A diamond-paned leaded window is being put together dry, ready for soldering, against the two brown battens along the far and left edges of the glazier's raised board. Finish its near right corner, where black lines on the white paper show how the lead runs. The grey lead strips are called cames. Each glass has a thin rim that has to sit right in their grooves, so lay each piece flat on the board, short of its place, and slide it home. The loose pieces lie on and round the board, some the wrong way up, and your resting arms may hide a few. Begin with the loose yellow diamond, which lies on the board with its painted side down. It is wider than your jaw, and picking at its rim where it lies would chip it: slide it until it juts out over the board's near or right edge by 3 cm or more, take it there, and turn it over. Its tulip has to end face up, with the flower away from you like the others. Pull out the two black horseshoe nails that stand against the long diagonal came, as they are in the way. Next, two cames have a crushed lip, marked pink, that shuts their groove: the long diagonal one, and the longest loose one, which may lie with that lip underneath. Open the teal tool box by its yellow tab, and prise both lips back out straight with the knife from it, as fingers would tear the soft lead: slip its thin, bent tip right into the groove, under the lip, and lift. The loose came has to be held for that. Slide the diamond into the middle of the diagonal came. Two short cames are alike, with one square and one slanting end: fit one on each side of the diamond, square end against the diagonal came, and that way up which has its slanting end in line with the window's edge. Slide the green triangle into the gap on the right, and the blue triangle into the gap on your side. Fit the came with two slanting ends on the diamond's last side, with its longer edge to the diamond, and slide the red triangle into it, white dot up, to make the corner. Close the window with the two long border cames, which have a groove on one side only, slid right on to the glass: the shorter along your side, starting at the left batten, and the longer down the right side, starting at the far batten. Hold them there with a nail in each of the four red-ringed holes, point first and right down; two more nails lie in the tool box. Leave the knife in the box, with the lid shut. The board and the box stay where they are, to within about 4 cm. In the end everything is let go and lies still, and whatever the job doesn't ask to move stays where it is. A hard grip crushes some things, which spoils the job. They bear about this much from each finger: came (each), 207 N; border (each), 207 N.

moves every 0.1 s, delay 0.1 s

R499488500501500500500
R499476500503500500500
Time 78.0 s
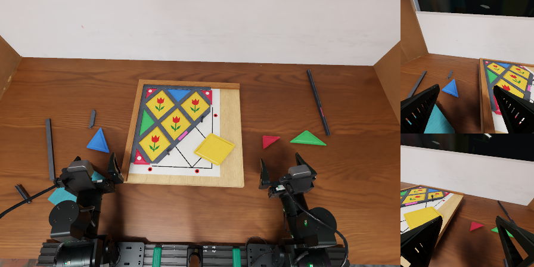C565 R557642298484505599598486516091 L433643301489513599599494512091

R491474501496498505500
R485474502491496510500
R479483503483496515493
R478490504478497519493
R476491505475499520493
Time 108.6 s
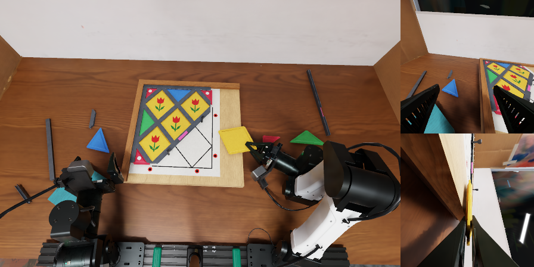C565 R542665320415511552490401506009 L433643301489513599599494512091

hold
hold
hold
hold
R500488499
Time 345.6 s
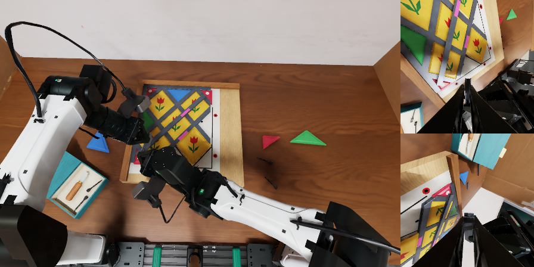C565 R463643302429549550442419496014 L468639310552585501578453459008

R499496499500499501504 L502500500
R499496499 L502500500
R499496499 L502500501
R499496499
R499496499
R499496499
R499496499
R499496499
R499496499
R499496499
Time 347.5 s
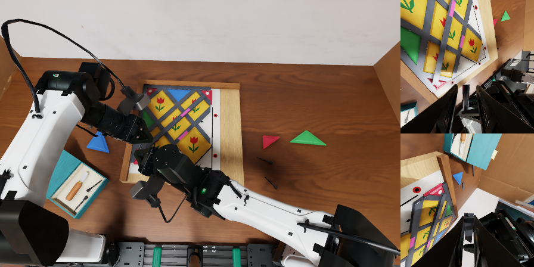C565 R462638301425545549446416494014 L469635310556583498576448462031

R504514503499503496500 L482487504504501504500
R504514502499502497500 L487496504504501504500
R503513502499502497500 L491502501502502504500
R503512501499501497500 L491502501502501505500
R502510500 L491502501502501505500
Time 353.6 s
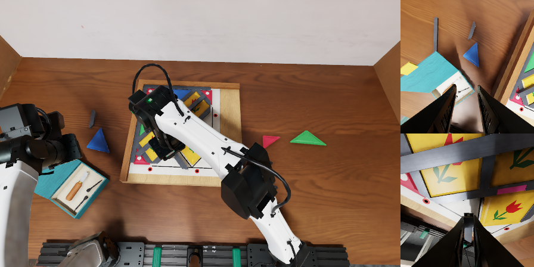C565 R483660306504600492578502562014 L414646306485590540593499536034

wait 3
R500507500
R500513500
R502518498
R504520497
R504516496
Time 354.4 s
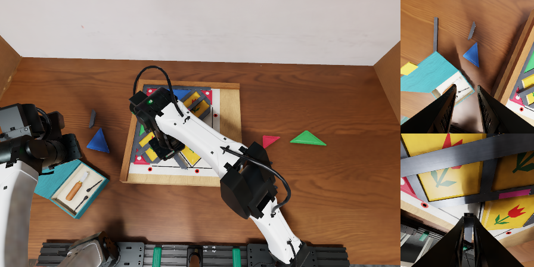C565 R483662306503600492579502562014 L414646306485590540593499536034

R503511497
R503507497
R502504498
R501503500
R499502502
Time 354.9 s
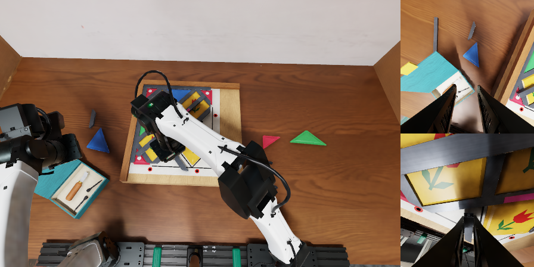C565 R483665306504600491579502562014 L414646306485590540593499536034

R499502503
R497501505
R496501506
R496501505
R498502503
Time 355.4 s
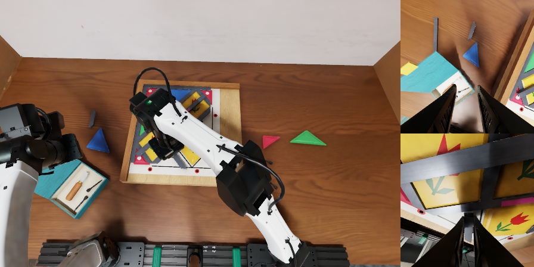C565 R482665308504600492579502562014 L414646306485590540593499536034

R500502501
R500502500
R500503500
R500502500
R500502500
R500502500
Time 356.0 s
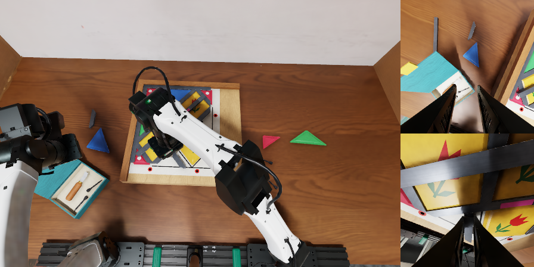C565 R482665308503600492579502561014 L414646306485590540593499536034

R500502500
R500502500
R501502500
R501502500
R501502499
R501502499
R501502499
R501502499
R501502499
R501502499
R501502499
R501502499
R501502499
R501502499
R501502499
R501502499
R501502499
R501502499
R501499500500500499514
R501496500
R499495501500500500496
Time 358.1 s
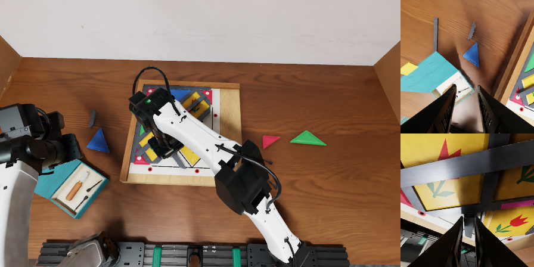C565 R482665308505599491579502562023 L414646306485590540593499536034

R497490503502500502490
R496490504503500503504
R495490505503500503507
R496490504503500502500
R496490505503500502500
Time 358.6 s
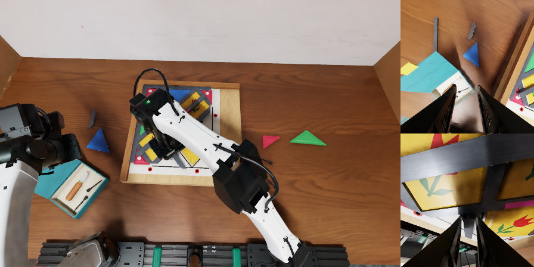C565 R483666307506599489579502562024 L414646306485590540593499536034

R496490505503500503500
R497491504503500502500
R498482502504500504500
R499471502506500506500
R499472501506500505500
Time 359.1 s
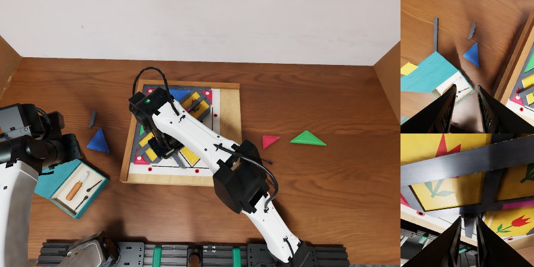C565 R482665308505599490579503562024 L414646306485590540593499536034

R500474500505500505500
R501481499504500504500
R501486499503500502500
R499488490504500504494
R497488481506500506494
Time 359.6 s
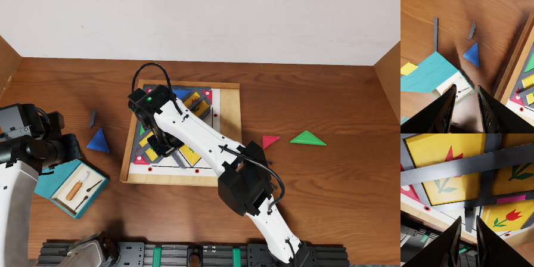C565 R482661308502600493579503562022 L414646306485590540593499536034

R496488475507500507488
R494490471506500506490
R496493476504500504492
R500501485502501500495
R501505493500502499495
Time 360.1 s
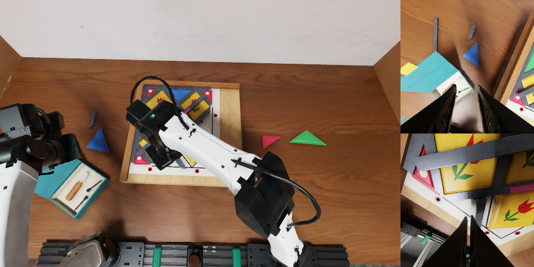C565 R480660301494600500577504563002 L414646306485590540593499536034

R501506495
R500508496500501499500
R501510496499500498500
R501511496499500497504
R501513497498500497500
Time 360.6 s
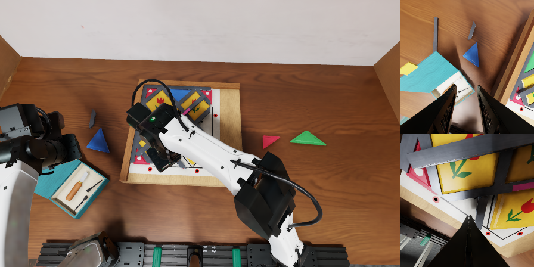C565 R481661301495600500578504562000 L414646306485590540593499536034

R501513496498500497500
R501513496498500497500
R501512496498500497500
R501512496498500497500
R501512496498500497500
R501511496498500498500
R500509496
R500506497
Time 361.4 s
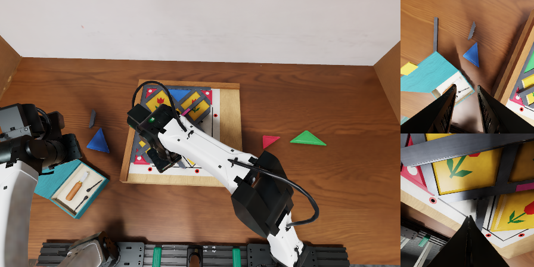C565 R481663300497600499578503562000 L414646306485590540593499536034

R499504498
R499502498
hold
hold
R503500504
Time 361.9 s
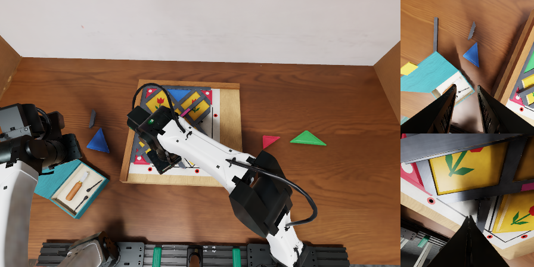C565 R481664300498600499578503562000 L414646306485590540593499536034

R507500509
R510500511
R511500513
R512500514
R509499511
R508499509
R509499510
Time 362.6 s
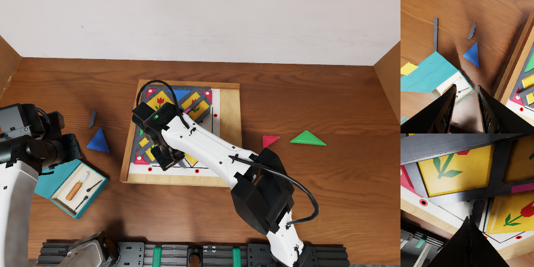C565 R483664302498600499578503562000 L414646306485590540593499536034

R510499512
R511499512
R508499509
R506499507
R504499505
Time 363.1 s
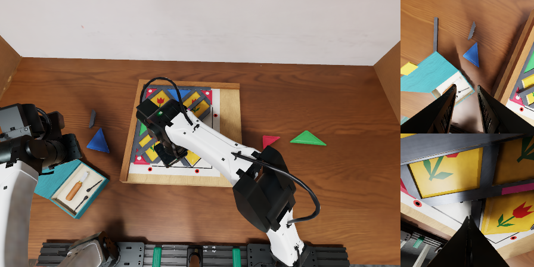C565 R485665304498600499578503562000 L414646306485590540593499536034

R504499505
R504499505
R504499505
R504499505
R503499503
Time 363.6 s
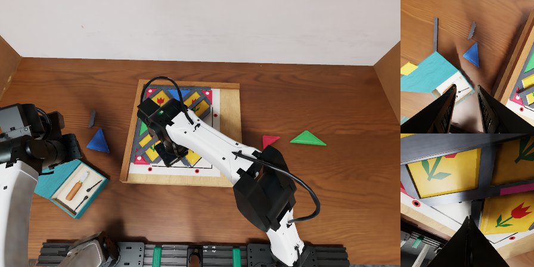C565 R486665305498600498578503562000 L414646306485590540593499536034

R501499502
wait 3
R496497496
R493496492
R493496492
R494496493
R493479492503500503500
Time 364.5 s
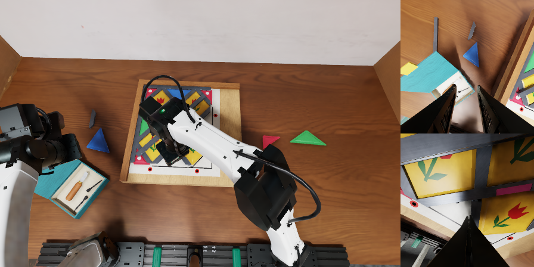C565 R486665306497600498578503562000 L414646306485590540593499536034

R491462490506500507500
R491463491506500507500
R492465493506500506500
R514476508505513503514
R534484523505526501511
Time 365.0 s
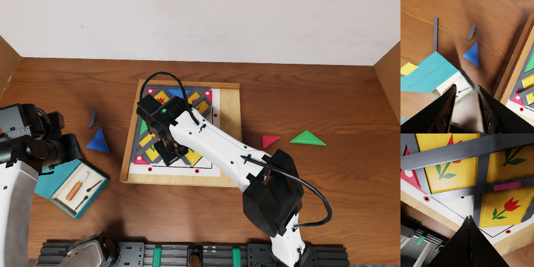C565 R485659305494600502578504562002 L414646306485590540593499536034

R552485534506536499518
R561484542508541499511
R562484538508542498517
R562485534508541498511
R564485531508541498517
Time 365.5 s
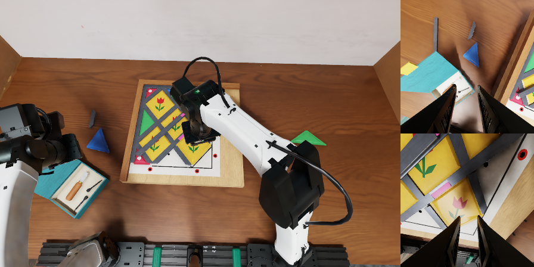C565 R506659318499600506598499522030 L414646306485590540593499536034

R566486529509541497512
R567485526509541497517
R567485523509541496511
R568485520510541496517
R569485517510541496512
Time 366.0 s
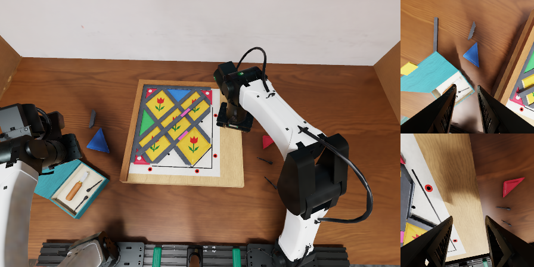C565 R533659330509599509595494469057 L414646306485590540593499536034

R570488514510540495515
R571491512510540495510
R570499508509539494508
R569505505508539494500
R568511501507538493500
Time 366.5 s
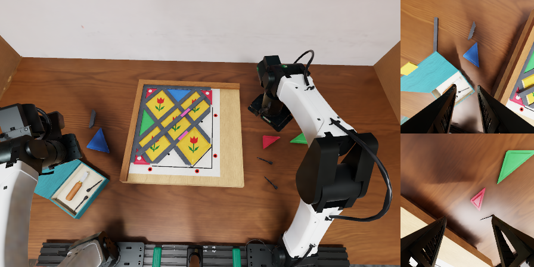C565 R562661337518598510566495425077 L414646306485590540593499536034

R568516498506538493500
R568521494505538493500
R569524491504539493500
R568524488503539492500
R568523487504539492500
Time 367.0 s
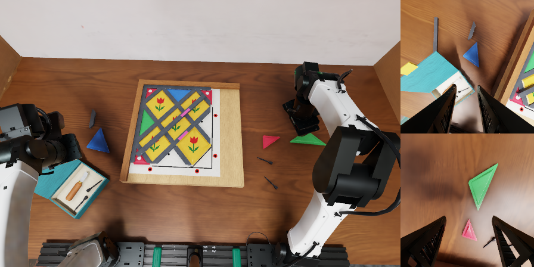C565 R590668338528596506522500403078 L414646306485590540593499536034

R544515490503527493500
R522506494501516495500
R505499498501507496500
R500499500500503497500
R500499500500502497500
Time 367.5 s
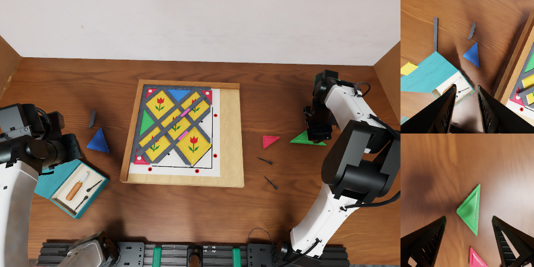C565 R604673335532595500495502400078 L414646306485590540593499536034

R500498500500501497500
R500499500
hold
R498500501
R498500501
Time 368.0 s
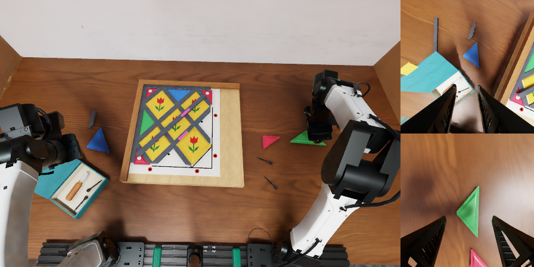C565 R605673335535594499493502400078 L414646306485590540593499536034

hold
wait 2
R499510501
R499517502500501500500
R499521500
R499516498
